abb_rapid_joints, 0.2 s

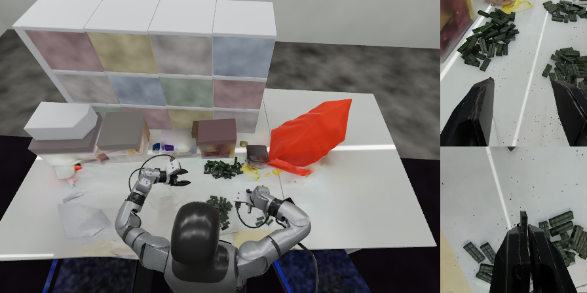R joints -72 -68 76 -19 30 50 40, 271 -161 65, 14 14 -98, 99 -8 13, 4. L joints -47 60 -28 13 -38 26 -58, 344 118 134, 30 -81 -51, -91 -40 8, 51. Camera -110 -48 1073, 55 3 -83, 7 -100 1
T_ROB_R: MoveAbsJ [-71.5,-68.4,75.7,-18.7,30.3,49.9,39.7], vmax, fine, tool0;
T_ROB_R: g_MoveTo 4.0;
T_ROB_L: MoveAbsJ [-47.3,59.6,-27.8,13.3,-38.5,25.9,-58.2], vmax, fine, tool0;
T_ROB_L: g_MoveTo 50.6;

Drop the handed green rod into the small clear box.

T_ROB_R: MoveAbsJ [-72.7,-70.8,75.7,-21.2,27.9,45.1,41.2], vmax, fine, tool0;
T_ROB_R: g_MoveTo 0.0;
T_ROB_L: MoveAbsJ [-48.0,58.9,-27.9,12.5,-39.2,26.2,-59.1], vmax, fine, tool0;
T_ROB_L: g_MoveTo 51.2;
